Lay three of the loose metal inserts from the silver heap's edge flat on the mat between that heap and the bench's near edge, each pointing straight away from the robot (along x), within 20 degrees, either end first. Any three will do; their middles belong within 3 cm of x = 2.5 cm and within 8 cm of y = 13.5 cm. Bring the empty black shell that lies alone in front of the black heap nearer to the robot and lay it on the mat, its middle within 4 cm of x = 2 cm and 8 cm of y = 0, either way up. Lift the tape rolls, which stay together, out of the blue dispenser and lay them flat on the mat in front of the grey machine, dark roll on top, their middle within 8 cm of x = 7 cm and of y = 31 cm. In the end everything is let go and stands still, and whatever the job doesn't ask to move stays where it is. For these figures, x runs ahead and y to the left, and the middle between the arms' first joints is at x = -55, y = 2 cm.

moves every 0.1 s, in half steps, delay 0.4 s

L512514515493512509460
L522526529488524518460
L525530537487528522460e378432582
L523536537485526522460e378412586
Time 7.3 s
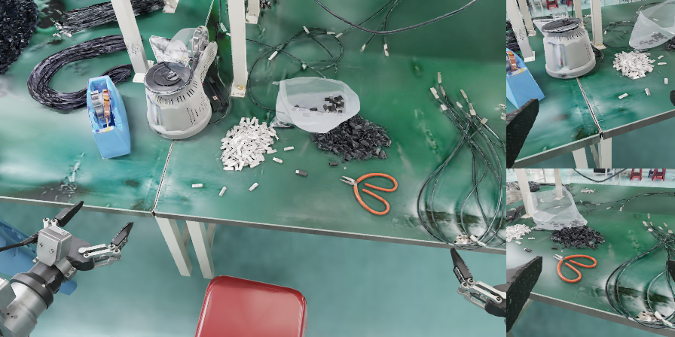C557 R591666317487522597599499513101e583682161 L433672338538528588592502460101e400681185

L525540535483528522460
L523540537483528522470
L521536540485528522486e418386612
L523536537485526522495e424358615
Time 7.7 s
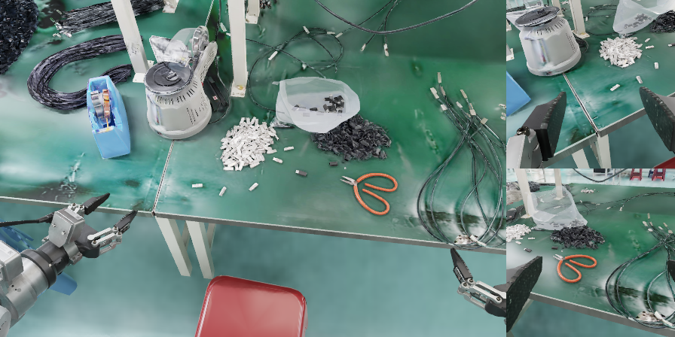C557 R591666317487522597599499513101e583682161 L438677343547539579584508446055e384673197

L519540536483526524500
L519540536483528524500
L513540539483526524500
L517540540483528524500e535572612
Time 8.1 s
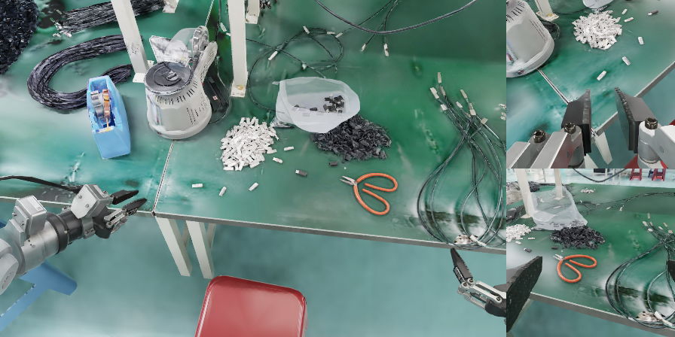C557 R591666317487522597599499513101e583682161 L444684350555555563569513429020e367654218

L531532552483532524500e550584633
L540526557483534524500e560562648
L538522558483534524500e563532645
L531518554486528520500
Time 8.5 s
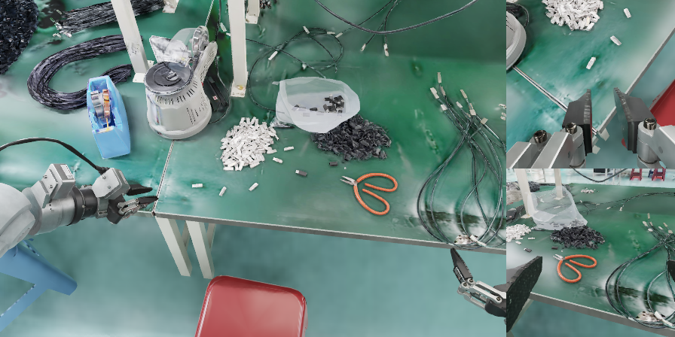C557 R591666317487522597599499513101e583682161 L447692355555569547554514417019e362638239

L512512533493514511500
L513514524491512509500
L511520523490516513500
L522516527491516511500e537470566
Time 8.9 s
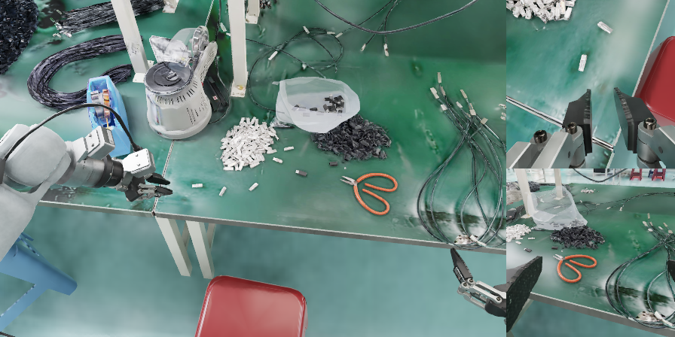C557 R591666317487522597599499513101e583682161 L454699363551583525530510405019e372649263

L508510517495508507500e515464536
L500510514495506509500
L502512512495508509500
L510510513497508506500
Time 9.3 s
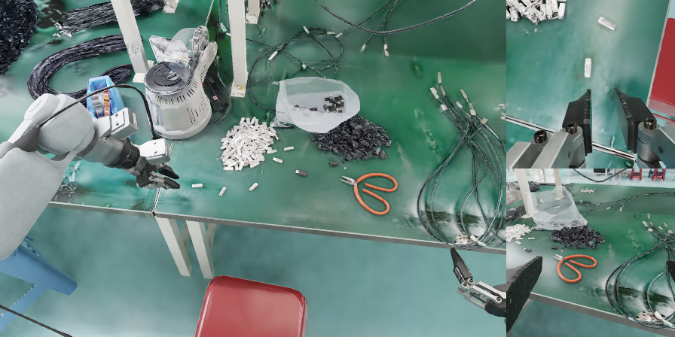C557 R591666317487522597599499513101e583682161 L457702367546588514518506402019e380648276

L506510511497506504500e516472528
L505510509495508505500e516464528
L500510512495508509500
L504508512497506506500
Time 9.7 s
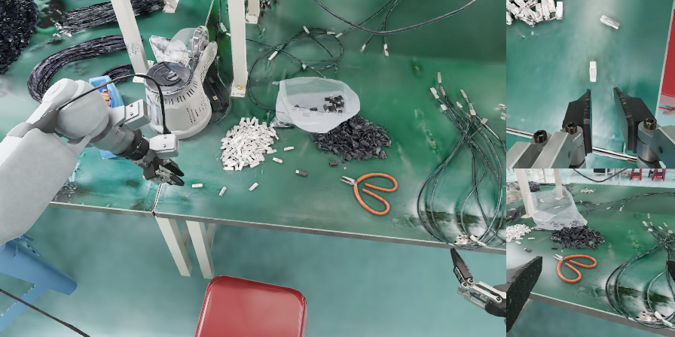C557 R591666317487522597599499513101e583682161 L458704370542590508512504401019e384643284

L503504508
Le503486506
Le498488502
L494502501
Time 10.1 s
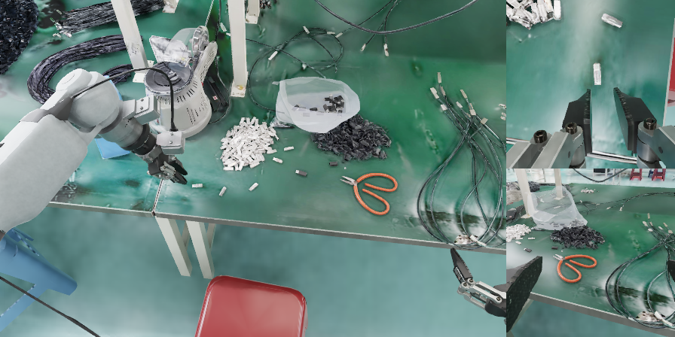C557 R591666317487522597599499513101e583682161 L460706372539592504507501400019e387639289

L494502501
L494502501
hold
hold
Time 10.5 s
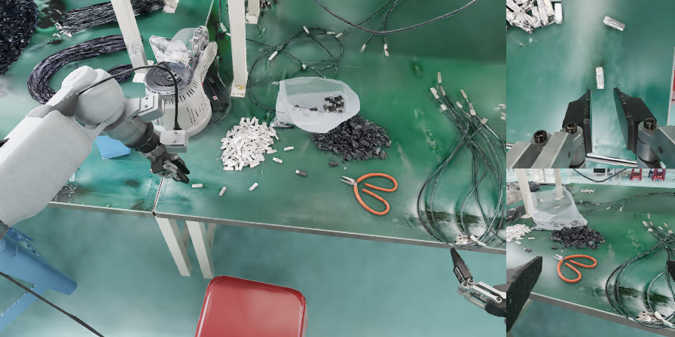C557 R591666317487522597599499513101e583682161 L460706372538592503506501400019e389637290

hold
hold
L508512499
L518522500
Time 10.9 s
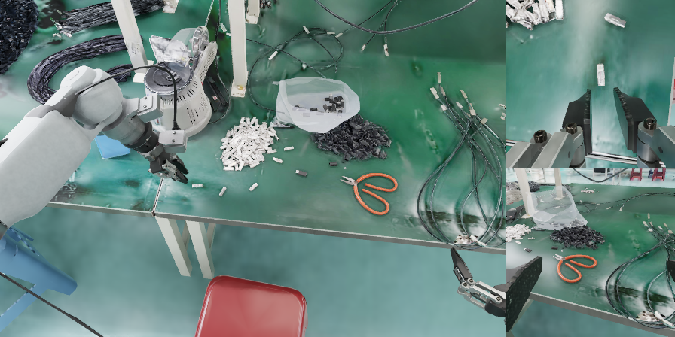C557 R591666317487522597599499513101e583682161 L460706372538592503506501400019e388638290

L522528497
L522526497e509490511
L514522500e507484509
L504512501
L506508501
L510510501
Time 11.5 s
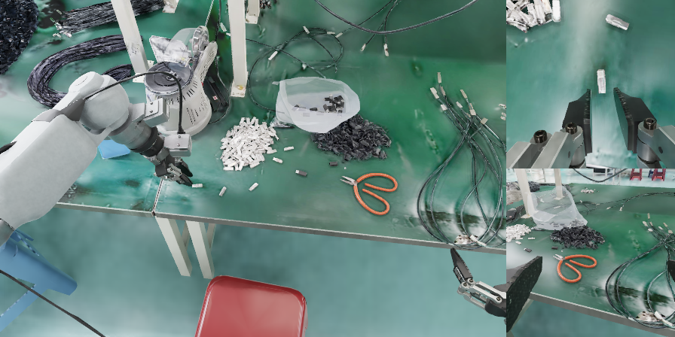C557 R591666317487522597599499513101e583682161 L462710372538592503506501400019e389639290

L512514500
L510516499e507486509
L510512499e505482509
L500508500
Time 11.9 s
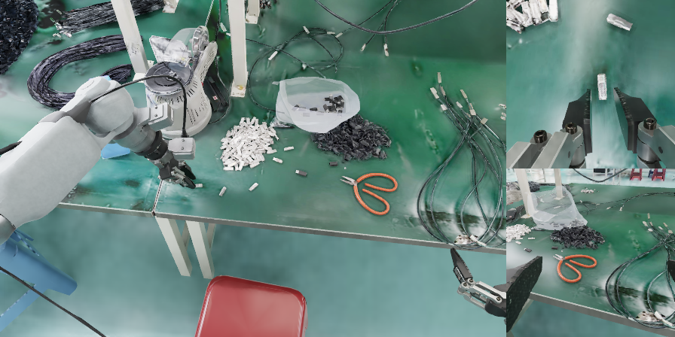C557 R591666317487522597599499513101e583682161 L463713373538593503506501400019e390637291

L498506500
L498506500
L498506500
L498506500
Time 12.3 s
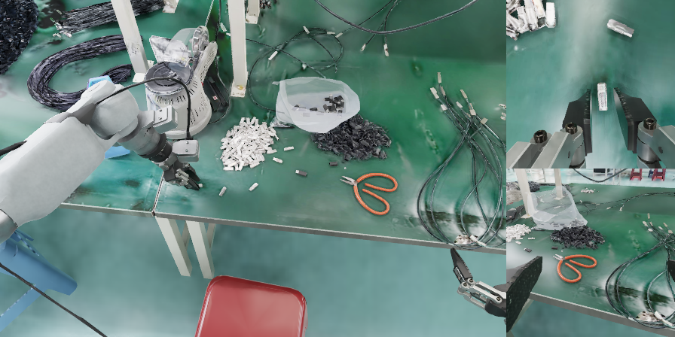C557 R591666317487522597599499513101e583682161 L465715373539592503506501400019e390635292

L498506500
L498506500
L498506500
L498506500
L498506500
L498506500
L498506500
L498506500
L500504500498500502482
L500502500498500502482
L500502500500500502490
L500500500500500500494
L502500500500500500494
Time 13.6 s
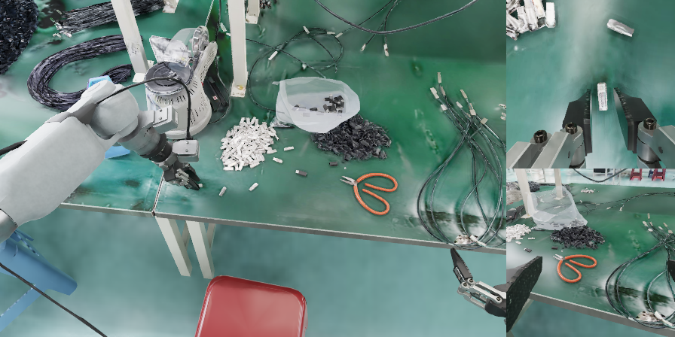C557 R591666317487522597599499513101e583682161 L465715373538592503506501400015e390635292

L500500498500500500494
L504488498500492500494
L508474497500482500494
L518472496502472498494
L526478495502468498494
L530488486500468500494
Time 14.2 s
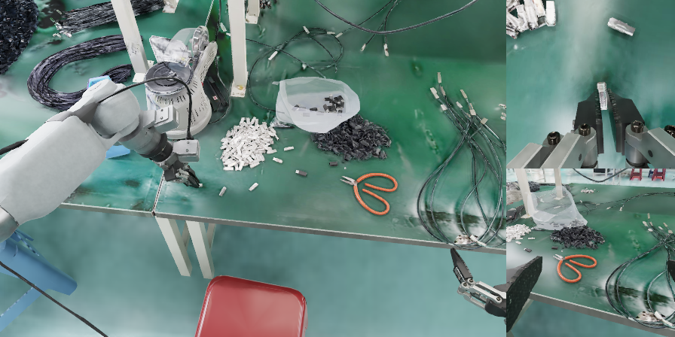C557 R591666317487522597599499513101e583682161 L465715373537593503507500400007e390635292

L521494487501468504494e510330515
L507498489501464508494e520348512
L504502487499460508494e525384507
L510502485499464506494
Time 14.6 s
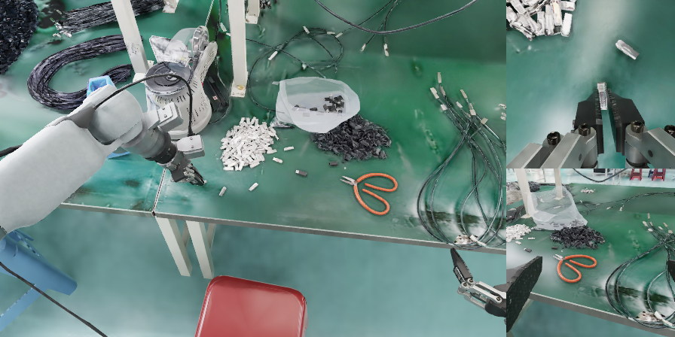C557 R591666317487522597599499513101e583682161 L470711372538592511528499404007e388630290

L520500485501468504494
L526498484500468502494
L530498484500468500494
L530498486500468500494
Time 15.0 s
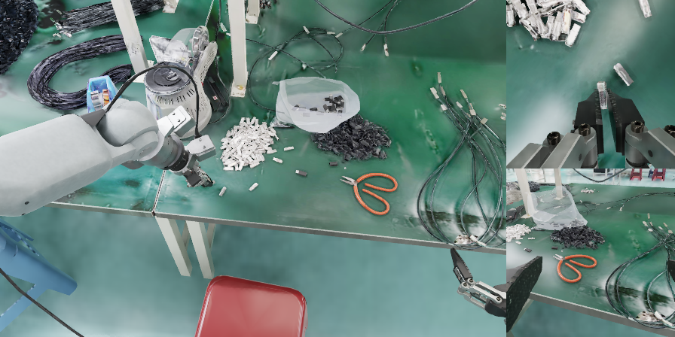C557 R591666317487522597599499513101e583682161 L473711371533592520554500416007e391606293

L534496485500468500494e532472516
L538494485500468498494e543460519
L529494488502468502494
L525500489500468502494
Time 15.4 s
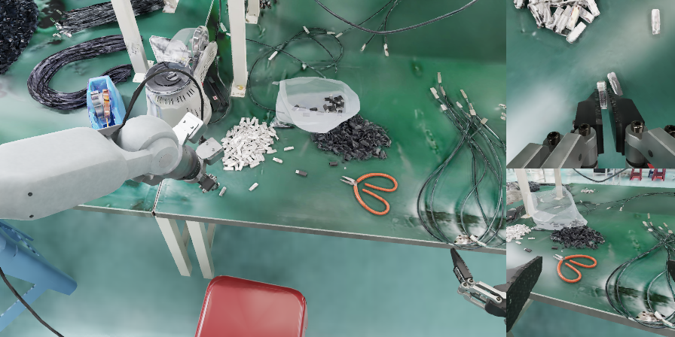C557 R591666317487522597599499513101e583682161 L476711370525593528574501433007e394601294

L532500486500468500494
L531502490500470498494
L529506490500476498494
L521506493500480500494
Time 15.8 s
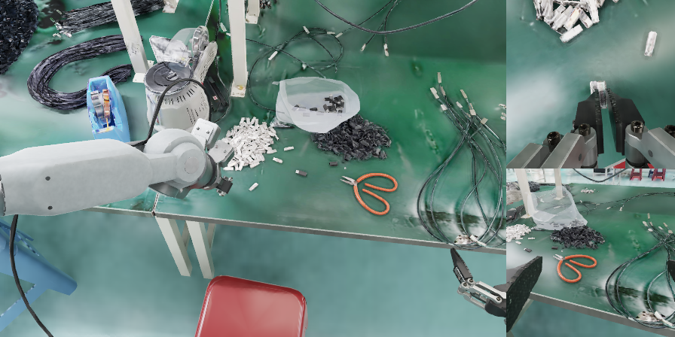C557 R591666317487522597599499513101e583682161 L482711368517593534589501454007e400597297

L515508494500486500494
L512510498500488500494
L508512499500486500494e501534510
L510510499502488498494e497540508
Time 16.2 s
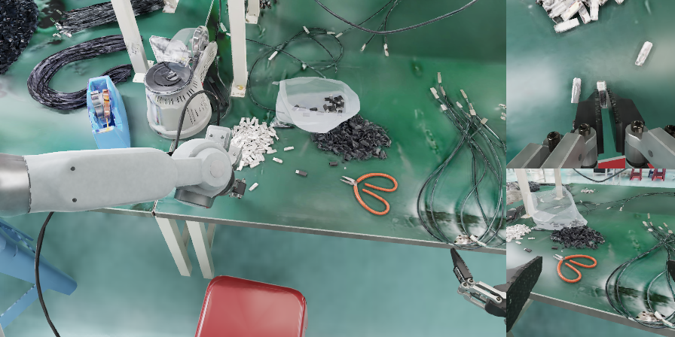C557 R591666317487522597599499513101e583682161 L486712366509593536597501475007e406598301

L510506497499492496494
L506500499
L506498501
L506498499
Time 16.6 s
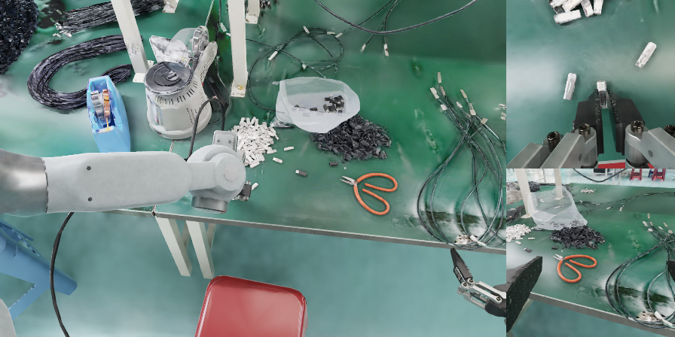C557 R591666317487522597599499513101e583682161 L487714366504593538599502484007e409601303

L506498499
L506498499
L504498499
hold
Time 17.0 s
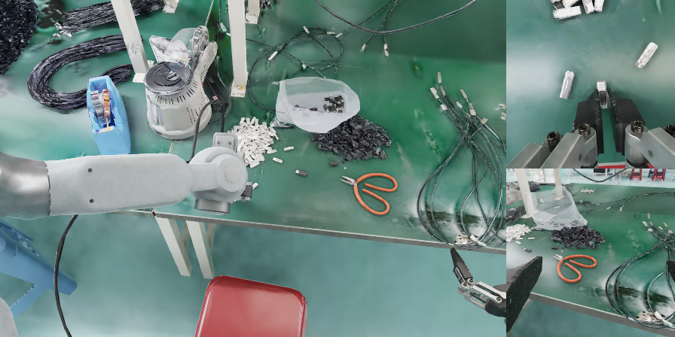C557 R591666317487522597599499513101e583682161 L487715366504593537599501487007e408603304

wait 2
L502498500500500500514
L502496500500500500512
L502482500500514500510
L500470500500526500500e465504482
L497468506502532500500e461504481
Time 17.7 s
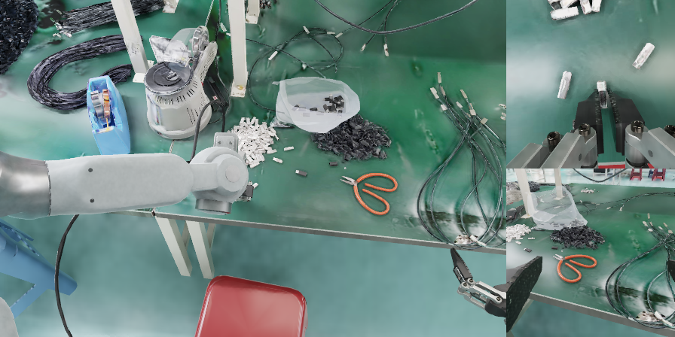C557 R591666317487522597599499513101e583682161 L487715366505593537599500487007e408603304

L504478503500534498500
L510484503500534500500
L507484509500532500500
L507490509500530500500
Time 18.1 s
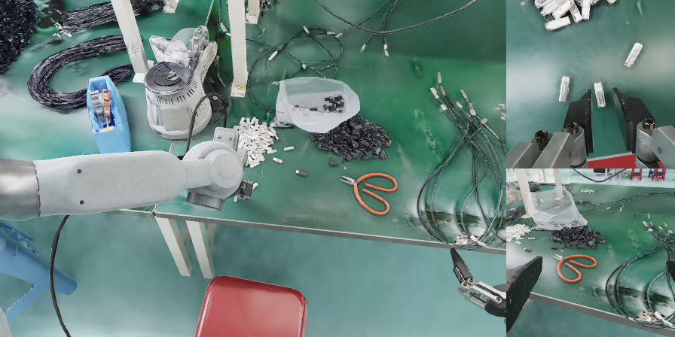C557 R591666317487522597599499513101e583682161 L488711366509593537597501474018e405603302

L506494513500524500500e512470498
L505498509500520500500e520462501
L502498512502522504500
L501502510500522502500
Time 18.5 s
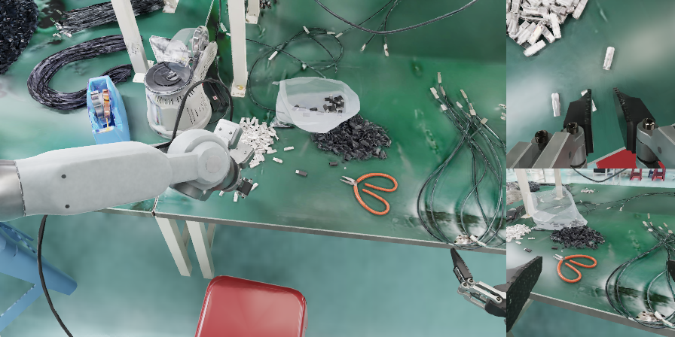C557 R591666317487522597599499513101e583682161 L492708366519593533586500450018e402602300

L507502509500522502500
L501502506500510502500e520474501
Le518474502
L492500503
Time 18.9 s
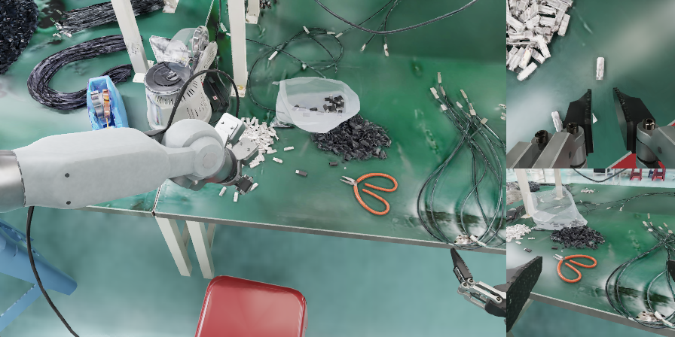C557 R591666317487522597599499513101e583682161 L494707367525592529576500436018e404597300

L494502503
hold
hold
hold
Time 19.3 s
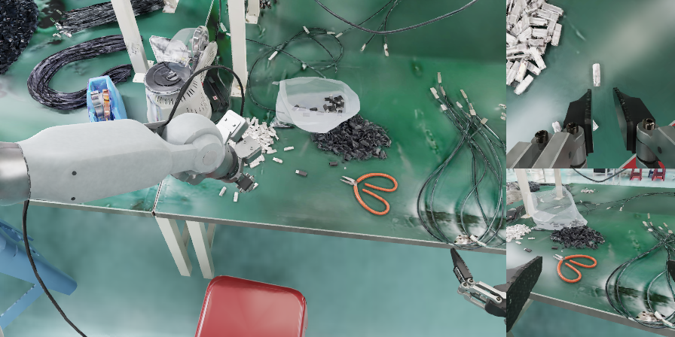C557 R591666317487522597599499513101e583682161 L495707368526593527572500430018e407595300

hold
hold
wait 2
L507508507500502500500
L514518514
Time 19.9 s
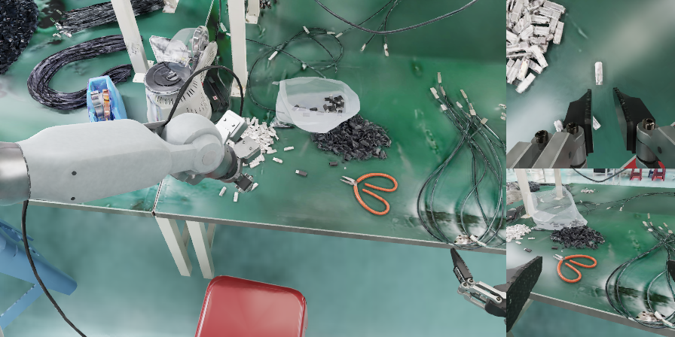C557 R591666317487522597599499513101e583682161 L494708368526593527572501431018e407594301

L509516509e534480510
L507514507500502500500e537472507
L502514512
L502518512500502502500
L503512506e531480504
L502510504e537472503
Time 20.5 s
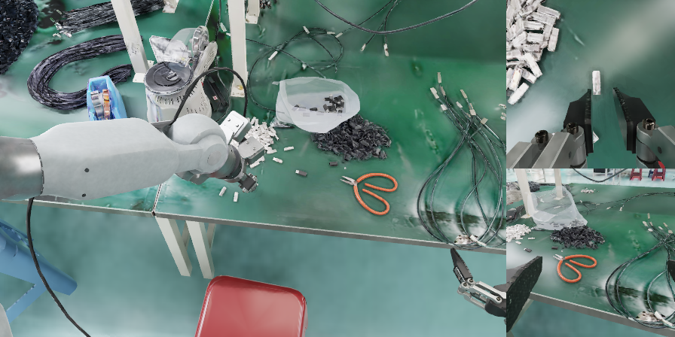C557 R591666317487522597599499513101e583682161 L497710369527593527571500430018e411593302

L499510506
L499514506
L502516504
L502514502e531484504
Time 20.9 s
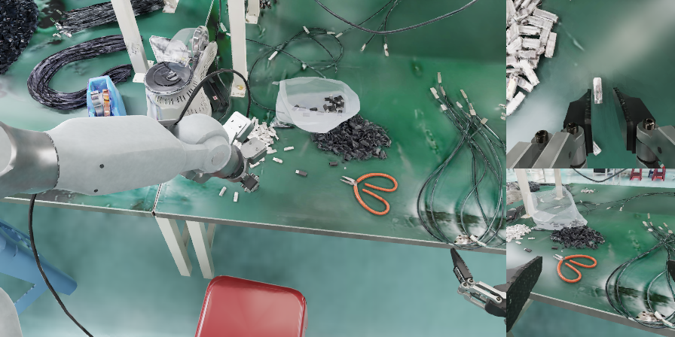C557 R591666317487522597599499513101e583682161 L498712371527593526570500429018e416591303

L502508500e528480500
L496502502
L496502501
hold
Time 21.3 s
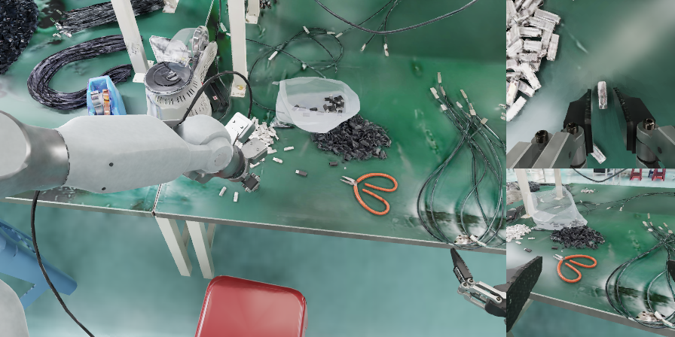C557 R591666317487522597599499513101e583682161 L499715372527593527570500429018e420589304

hold
L498502498500500500482
L500502498500500500482
L500502498500502500490
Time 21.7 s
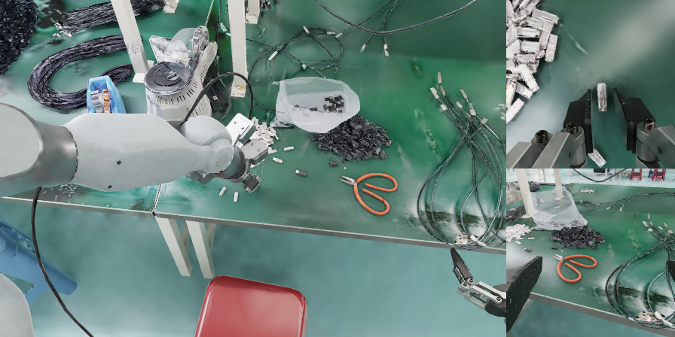C557 R591666317487522597599499513101e583682161 L499715372527593527570500429018e423587304

L500500500500500500495
L500500500500500500495
L500500500500500500494
hold
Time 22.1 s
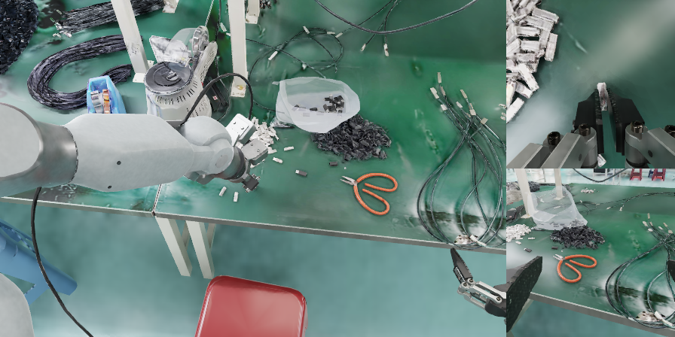C557 R591666317487522597599499513101e583682161 L498715372526593527570501429007e423587304

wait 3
L498486496500488500494
L497472494500474500494
L500472486500466498494
L499478480502464498494
L497490474500464500494e505484493
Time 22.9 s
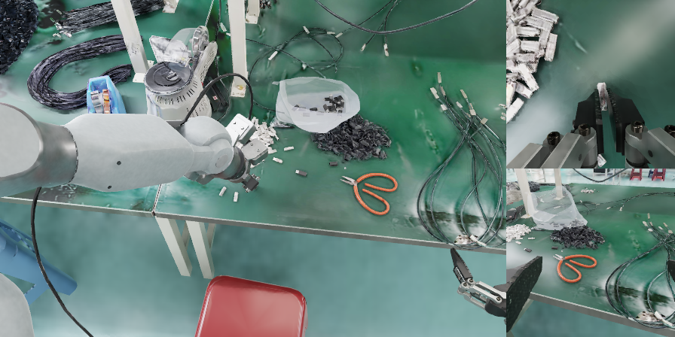C557 R591666317487522597599499513101e583682161 L498715372526593527571501430007e423587304

L496494472500466500494e502496498
L499500476500468500494
L501506478500470498494
L502508486500480500494e483534510
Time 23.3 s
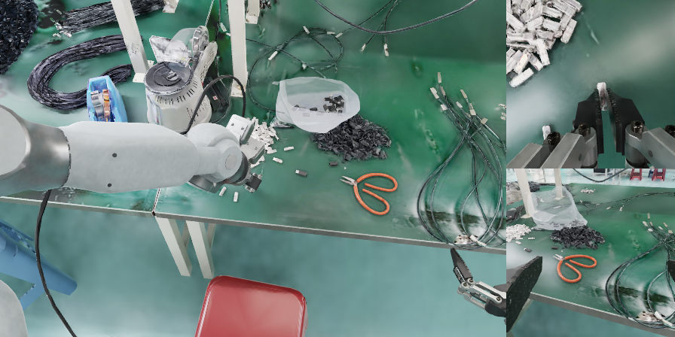C557 R591666317487522597599499513101e583682161 L496711370518593533587500451007e422584303

L505510489500486500494e477548513
L507514493500484498494
L507514493500484498494
L505514495500486498494e485548512
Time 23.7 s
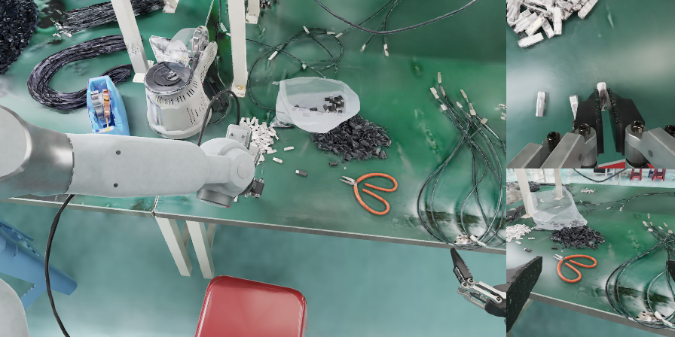C557 R591666317487522597599499513101e583682161 L494711366510592537596501472007e422585303

L504508498500490500494e475556509
L506506497498494498494
L508498503
L502498504
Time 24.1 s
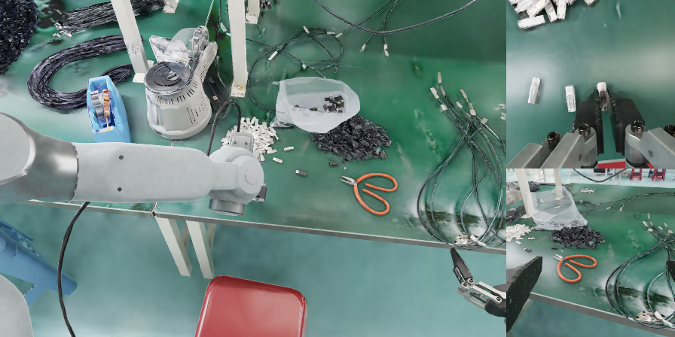C557 R591666317487522597599499513101e583682161 L494714365505592538599501483007e420592305

hold
hold
hold
L500498500500500498514
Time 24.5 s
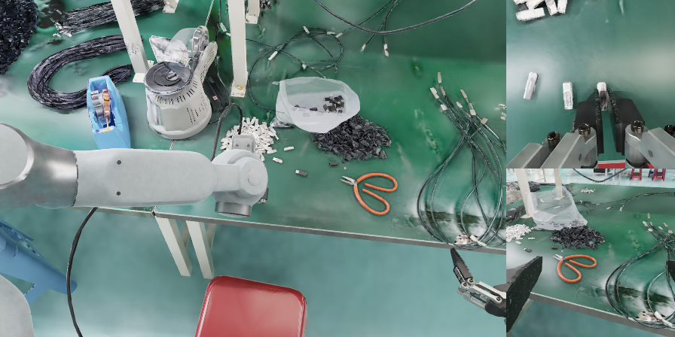C557 R591666317487522597599499513101e583682161 L495715365504593537599501487007e418598306

L500496500500500500512
L494474501500508500510e464518490
L492454499500514500500e447516483
L470460500500518498500
L457478497502522498500
L460490499500514498500
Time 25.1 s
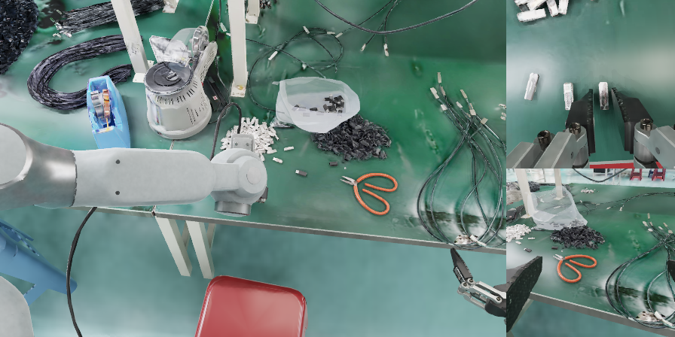C557 R591666317487522597599499513101e583682161 L495714365504593537599501486016e416598306

L467498494498510500500
L469498498500512500500e465506480
L466500498500510500500e465506478
L473502497500508500500
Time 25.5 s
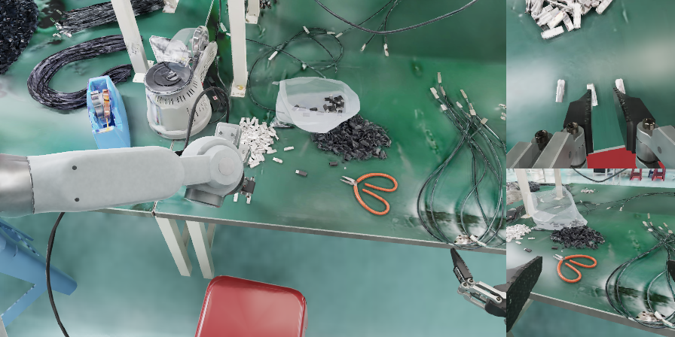C557 R591666317487522597599499513101e583682161 L489708365510593537596500473018e405599301

L481502496500508500500
L482500498500506500500
L484500498500506500500e494480489
L484500498500506500500e497476490
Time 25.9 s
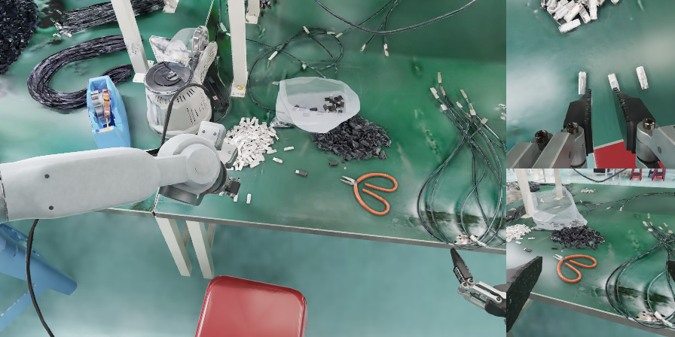C557 R591666317487522597599499513101e583682161 L483707365513593535594500465018e398600297

L480500501500506502500
L486500500
L492500499
Le504488498
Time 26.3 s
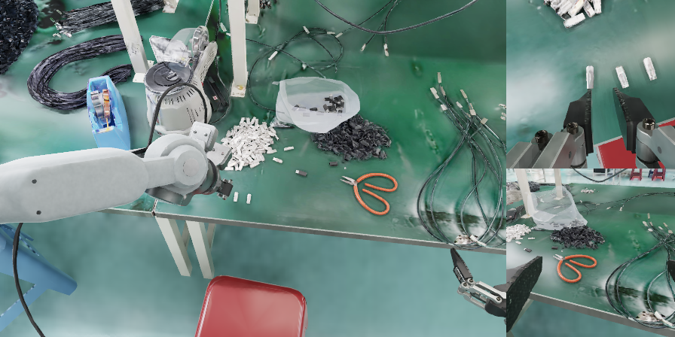C557 R591666317487522597599499513101e583682161 L480707364515593535592500461018e396599295

Le504488499
hold
hold
hold
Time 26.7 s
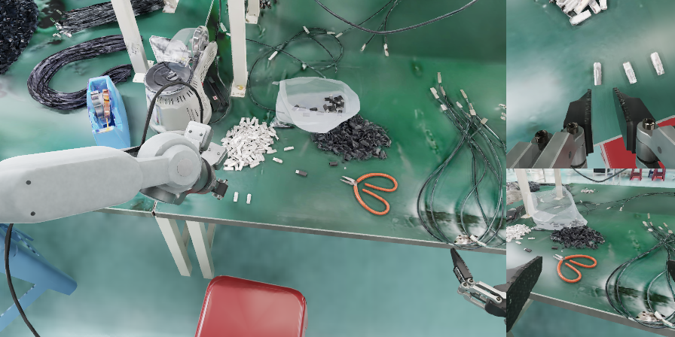C557 R591666317487522597599499513101e583682161 L478707364515593534591500459018e395597294

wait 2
L503510510
L507518519500502500500
L505524522
L502522516500502500500e524490513
L502518512e524484511
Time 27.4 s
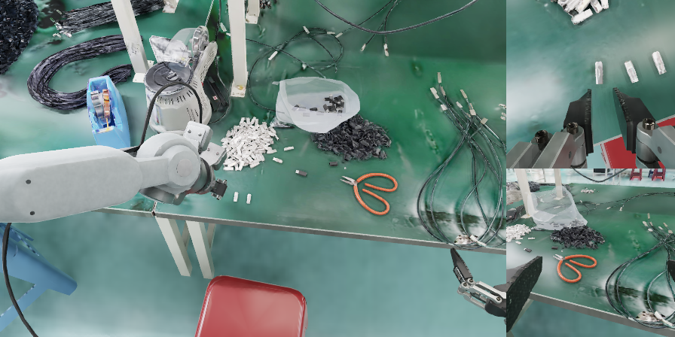C557 R591666317487522597599499513101e583682161 L478708364515593534591500459018e396596294

L493508511
L495508511
L501510508
L501514508e519490510
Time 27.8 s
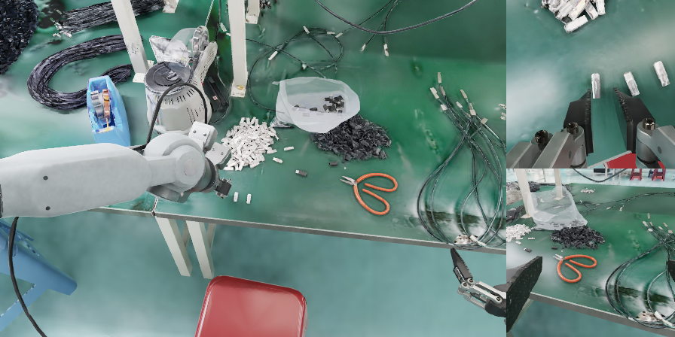C557 R591666317487522597599499513101e583682161 L480712367517593534590499457018e399596296

L501516508e523486509
L497510508
L497504504
L496502502
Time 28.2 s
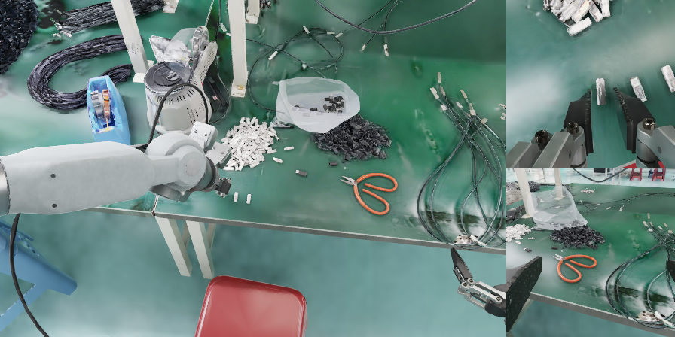C557 R591666317487522597599499513101e583682161 L480713369517593534590500457018e402595298

hold
hold
hold
hold
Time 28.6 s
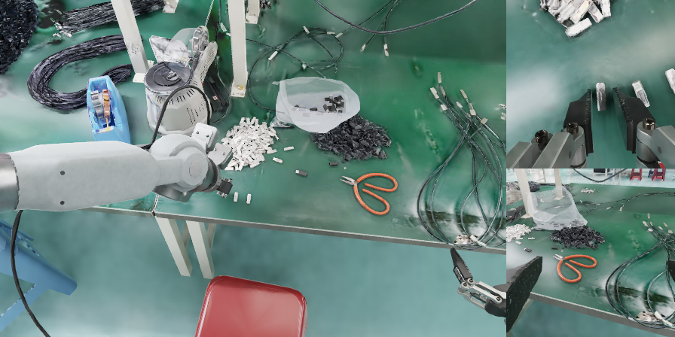C557 R591666317487522597599499513101e583682161 L480715370516593534590500457018e404594299

L498502498500500500482
L498502498500500500483
L500502498500500502490
L500500500500500500495
L500500498500502500495
L500500498500502500495
hold
